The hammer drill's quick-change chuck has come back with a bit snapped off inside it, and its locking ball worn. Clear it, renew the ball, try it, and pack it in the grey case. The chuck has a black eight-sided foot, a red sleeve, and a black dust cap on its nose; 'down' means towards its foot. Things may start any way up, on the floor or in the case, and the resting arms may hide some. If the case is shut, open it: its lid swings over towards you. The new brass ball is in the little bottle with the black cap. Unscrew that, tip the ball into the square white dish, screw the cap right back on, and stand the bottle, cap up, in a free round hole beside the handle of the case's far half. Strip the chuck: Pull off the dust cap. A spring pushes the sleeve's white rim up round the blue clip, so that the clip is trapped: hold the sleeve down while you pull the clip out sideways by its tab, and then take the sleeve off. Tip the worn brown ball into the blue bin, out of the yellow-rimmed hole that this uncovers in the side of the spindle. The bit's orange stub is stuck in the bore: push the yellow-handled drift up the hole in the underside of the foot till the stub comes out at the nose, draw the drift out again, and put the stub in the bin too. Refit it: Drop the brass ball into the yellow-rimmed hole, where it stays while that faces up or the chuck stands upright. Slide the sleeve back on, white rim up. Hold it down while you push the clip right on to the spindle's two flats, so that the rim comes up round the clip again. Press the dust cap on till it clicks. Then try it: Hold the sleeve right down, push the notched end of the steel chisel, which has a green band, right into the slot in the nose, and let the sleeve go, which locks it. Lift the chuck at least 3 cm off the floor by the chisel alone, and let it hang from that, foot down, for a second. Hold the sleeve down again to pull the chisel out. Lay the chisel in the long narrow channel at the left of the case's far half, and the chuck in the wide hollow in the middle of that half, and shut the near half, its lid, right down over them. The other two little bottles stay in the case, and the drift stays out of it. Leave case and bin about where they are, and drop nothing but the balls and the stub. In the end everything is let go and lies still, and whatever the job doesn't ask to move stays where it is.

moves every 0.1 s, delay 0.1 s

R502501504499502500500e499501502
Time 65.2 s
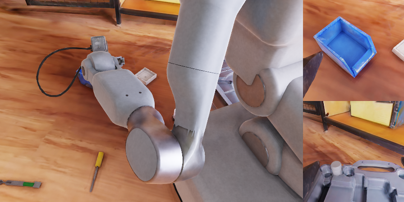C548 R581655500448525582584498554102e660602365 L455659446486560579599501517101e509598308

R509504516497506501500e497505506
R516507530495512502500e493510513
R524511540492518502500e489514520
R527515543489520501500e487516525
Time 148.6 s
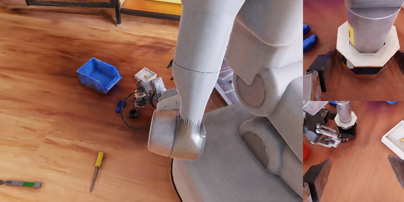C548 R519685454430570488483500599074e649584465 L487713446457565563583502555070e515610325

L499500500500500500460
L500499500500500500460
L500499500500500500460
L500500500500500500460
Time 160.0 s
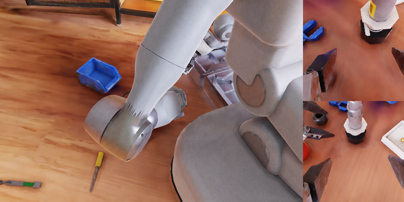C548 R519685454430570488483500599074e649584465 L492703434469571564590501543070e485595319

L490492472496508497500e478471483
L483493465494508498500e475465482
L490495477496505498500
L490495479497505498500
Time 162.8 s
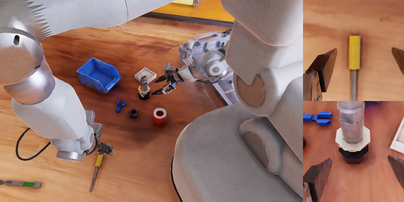C548 R502702449423562516519499598074e635605446 L454701367504593536599500489070e452543318

R496505499 L493501489
R497504499500502501500 L494500491499502501500
R497503499500503501500e497505491 L494501491
R497504498 L494501491498501500500
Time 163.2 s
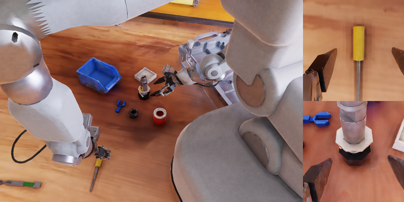C548 R500704449423561518522499597074e633606443 L452702364504594535599500488070e452542318

R496503498500502500500 L494501491
R497502500 L495500494
R498501499 L496500496
L498500498
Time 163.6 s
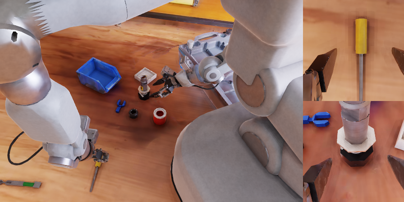C548 R499705448423561520524499597074e632607441 L451702362504594534599500487070e452542319

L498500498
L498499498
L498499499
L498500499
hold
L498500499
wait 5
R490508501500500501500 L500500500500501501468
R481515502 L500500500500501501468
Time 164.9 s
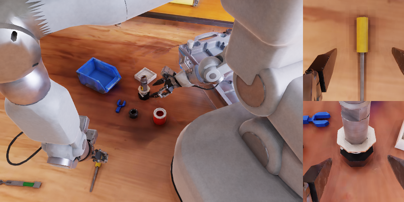C548 R498706448423560520525499597074e631608441 L450702361504594533599500487065e452542319

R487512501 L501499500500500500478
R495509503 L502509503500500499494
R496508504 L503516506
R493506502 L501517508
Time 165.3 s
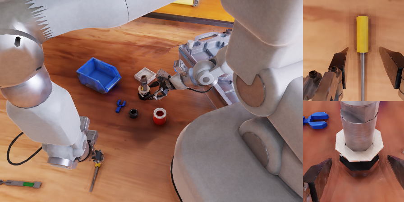C548 R493710449423560520525499597074e624609439 L451705362505594533599500486039e453544318

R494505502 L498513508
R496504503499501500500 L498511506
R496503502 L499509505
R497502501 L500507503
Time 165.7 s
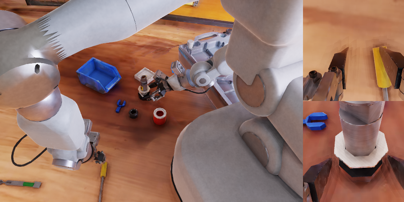C548 R491711449423560520525500597074e621609437 L451709364505594533599500486039e456551315

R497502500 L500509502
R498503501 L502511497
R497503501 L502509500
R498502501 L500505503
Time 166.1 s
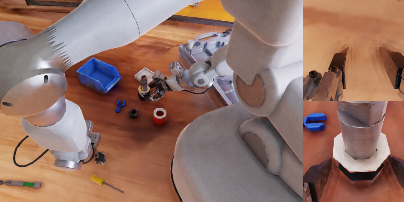C548 R490713449423560520525500597074e619610437 L451713365504594533599500487039e457555315

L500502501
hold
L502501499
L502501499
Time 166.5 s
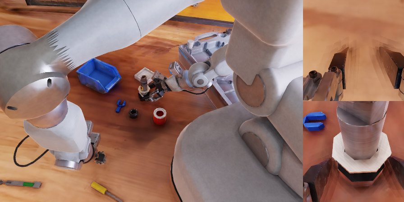C548 R490713449423560520525500597074e618610437 L451713366504594533599500487039e458556315

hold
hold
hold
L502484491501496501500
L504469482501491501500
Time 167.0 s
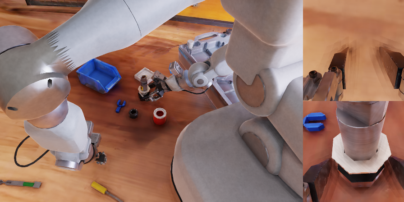C548 R490713449423560520525500597074e618610437 L450711365502594535599502490039e457553315

L511476479500487499500
L517489484501484498500
L516494485501483499500
L511494487501482500500
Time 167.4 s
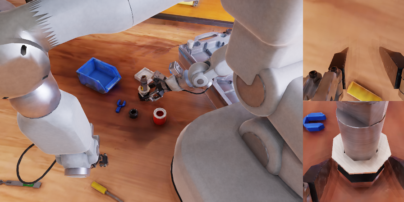C548 R490713449423560520525500597074e618610437 L453705357495594535600501510039e454545315

L509495490501482499500
L508496490501482499500
L506496491501482500500
L507497491501482499500
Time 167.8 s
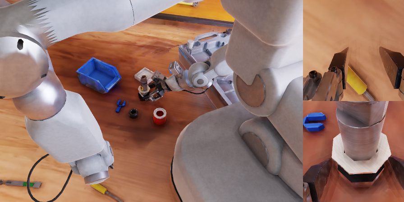C548 R490713449423560520525500597074e618610437 L455703352485593533593502536039e455544313

L506498491501481499500
L505498491501481500500
L506498490501482500500
L506499489501482500500
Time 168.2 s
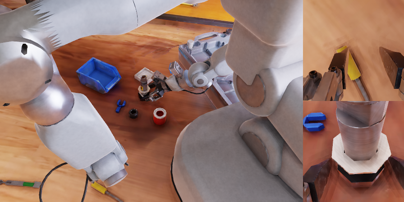C548 R490713449423560520525500597074e618610437 L456703346476593528578501563039e458545310

L505500488501482500500e511504486
L505500490501484500500e512504486
L504500492501488500500
L503500495501491500500
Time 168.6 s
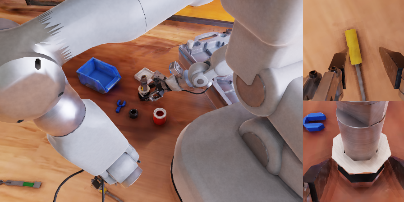C548 R490713449423560520525500597074e618610437 L458703341469592523562501579039e461546306

L502500495500493500500
L503500495500493500500
L503500495500493500500
L503501495501493500500
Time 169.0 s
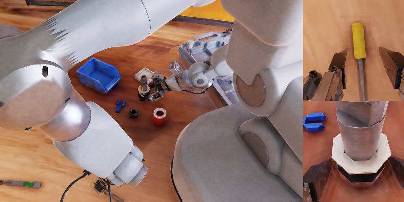C548 R490713449423560520525500597074e618610437 L458703338467592520555502584039e463547304

L502500497501494500500
hold
Le503500496
L500500502e503500496
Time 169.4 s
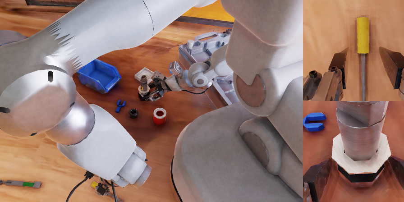C548 R490713449423560520525500597074e618610437 L459703337466592518549501587039e464548303

hold
hold
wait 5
L498508502
L496514503
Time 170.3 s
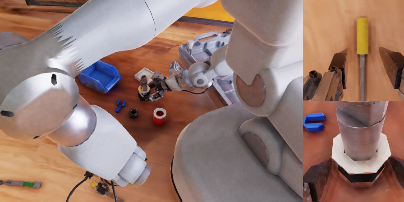C548 R490713449423560520525500597074e618610437 L459704337466592518549501587039e465548302

L492515502
L492512501
L494510501
L496508501
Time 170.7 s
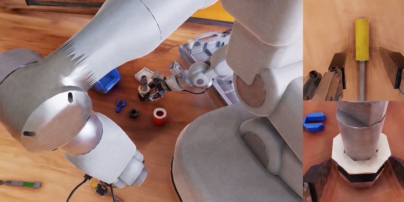C548 R490713449423560520525500597074e618610437 L457710338466592518549501587039e468553300

L496507500
L496507500
L496508500
L497507500
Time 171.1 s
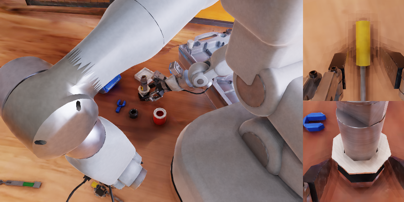C548 R490713449423560520525500597074e618610437 L456712339466592518549501587039e469556300

L498504499
L499501499
hold
hold
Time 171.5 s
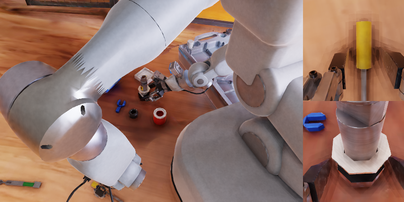C548 R490713449423560520525500597074e618610437 L455713339466592518549501587039e470557300

R500500500500500501460 L499500499500501500461
R500500500500500501460 L499500499500501500461
R501501500500500500460 L498500499499500500474
R501501499500500499460 L498500499499500500484
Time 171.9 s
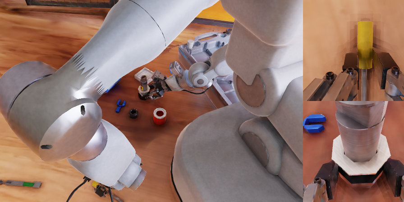C548 R489712450422559520525501597052e618610437 L456713339466592519549500587018e470557300

R501501499500500499460 L499500498500500500484
R501501499500500500460 L499500498500500500484
R501477498502499500490 L498478502
R502454497503498501490 L498456505
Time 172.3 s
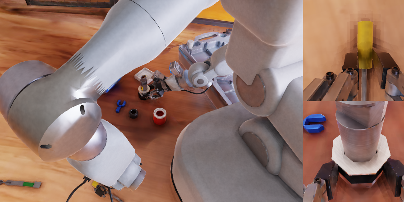C548 R490712450423561520525500597052e619609437 L455712339467592518549501587018e469556301

R495452492506495505490 L499460521
R490465486509493507490 L503476531
R497481485510493506490 L500482535
R501486489510494505490 L498484536502501499490
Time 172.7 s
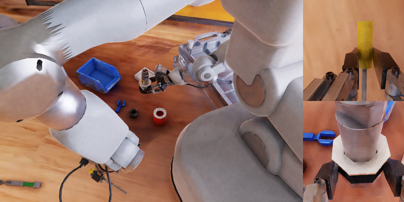C548 R491698447418554521518489598052e627607442 L454698348466593517549501587018e460545307

R501486489510494505490 L499487539
R499485488510494506490 L499488538e497500504
R498489492506496504490 L499492526
R499490493506496504490 L499493527501501499490
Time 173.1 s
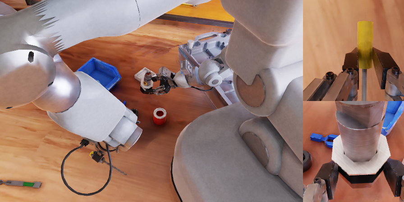C548 R492695444415547522512478597052e629607443 L454694359467593519550500587018e458544310

R499486492510495505490e505501497 L501493530
R500486490511495505490e505502496 L499489541501502499490
R499490492505497504490 L500492528
R499489492505497504490 L500493526
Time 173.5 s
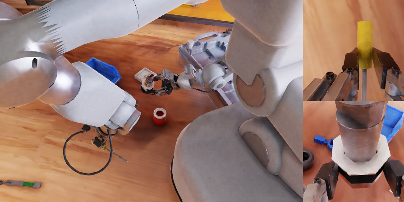C548 R493692441411540522507466594052e631607442 L454692371469593519552499586018e457545311

R500486491509495505490 L501494530500501499490
R500485488510494505490 L503491540
R499490493506497504490 L501494526
R498488493506497504490 L503495526501502499490
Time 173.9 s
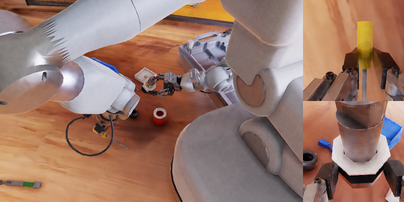C548 R493688438408534520504456590052e632607443 L455689382470593520552499585018e458550311

R499486491509496505490 L504496530499503499490
R500485489511495505490 L503493540500502499490e509526500
R500490493506497504490 L503494527
R500490495506497504490e504501497 L502494527501501499490
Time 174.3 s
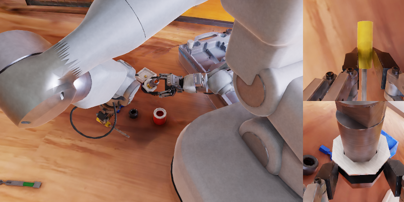C548 R494684435405526519501445584052e632606443 L456688393473594519555499583018e460557312

R500486493510496505490e504501497 L503495531500503499490
R501486492510496505490 L504495539501503499490
R501491494506497503490 L501497524
R501491495506497503490 L502497524500501500490
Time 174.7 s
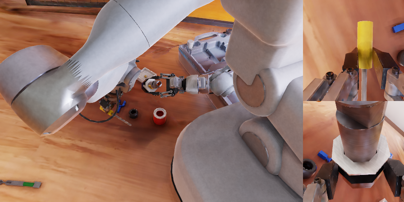C548 R495681432403519515499435576052e633607443 L459685406475595521558498581018e462567315

R500487494510496505490 L504497529498502499490
R500486492511496506490 L506494539500503499490
R499492495506498503490 L501496525
R498491495506497503490 L503497522500502499490
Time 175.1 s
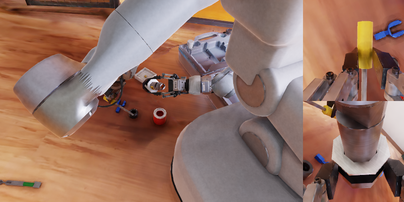C548 R496678430402513513499427568052e633606443 L461684416477595520561498580018e464574320

R498487493510496505490 L506497527498503499490
R499486492511496506490e499501498 L508494538499503498490e507527525
R499491494506497504490e501502497 L504496524
R499492497506498503490 L504496523500501499490
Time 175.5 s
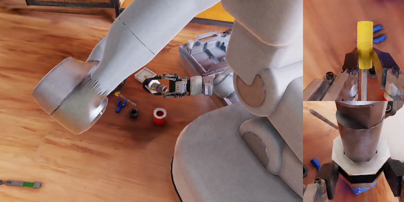C548 R496674427401506508500418558052e632606444 L463682428479596519564498577018e466583328

R499489496509497505490 L508496527498503499490
R499488495511496506490 L511494537499504498490
R498492496507497503490 L505496523e494503523
R498493497507497503490 L506496521499502499490e491500524
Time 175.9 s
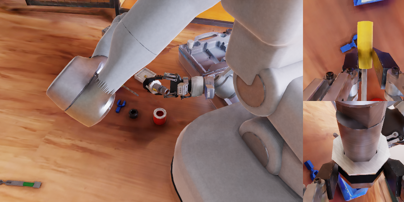C548 R496672426400501504501412547052e631606444 L468681439482597519567498574018e467589337

R498490495509496505490 L508496526497504499490
R498490495510497505490 L510493533498504499490
R498492497507498504490e499502497 L507496522
R498493497505498504490e500502497 L505497517499502499490e488492521
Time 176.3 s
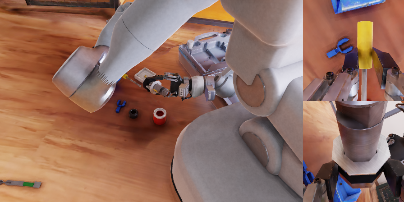C548 R496670424400496499503407536052e630606445 L471679449484597517571500571018e466590348

R498494498505499503490 L506498515499502498490e485488523
R498493498505498503490 L501495516499502500490
R498492497504498503490 L503498512
R497493498503499503490 L505499510499502500490e492492515
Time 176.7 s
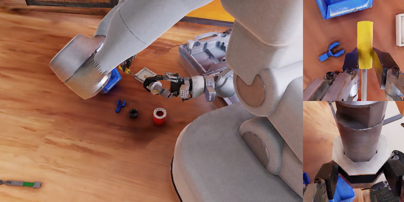C548 R496670423400494497504405530052e629606444 L473678454486598515572500569018e463589354

R497494497503499503490 L503499507e488487514
R498494497502499502490 L498498506
R498494498502499502490 L500499506499501499490
R498494498503499502490 L502499506
